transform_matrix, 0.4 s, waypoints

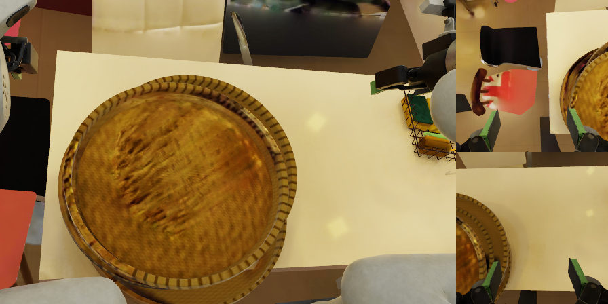R 350 -336 398, 47 0 -88, 1 -100 0, 88. L 347 337 406, 48 3 -88, -2 -100 -4, 87. Camera -118 201 942, 50 -30 -81, -16 -95 25
right matrix: 0.882 0.007 0.470 0.350 0.005 -1.000 0.005 -0.336 0.471 -0.002 -0.882 0.398; gripper: 0.088
left matrix: 0.878 -0.015 0.478 0.347 -0.031 -0.999 0.025 0.337 0.478 -0.037 -0.878 0.406; gripper: 0.087

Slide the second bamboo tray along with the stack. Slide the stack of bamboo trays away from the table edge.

right matrix: 0.911 -0.132 0.391 0.338 -0.153 -0.988 0.023 -0.329 0.383 -0.081 -0.920 0.367
left matrix: 0.910 0.122 0.397 0.335 0.129 -0.992 0.009 0.329 0.395 0.044 -0.918 0.374
